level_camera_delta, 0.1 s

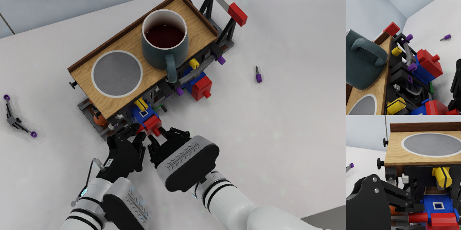R -29 856 222, -50 59 63, 78 -1 62, 19. L -67 825 221, 34 44 83, 45 70 -55, 18. Camera 922, 0 96 30, 100 0 0

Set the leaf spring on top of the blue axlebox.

R506496495500500500499 L497495493500500500499
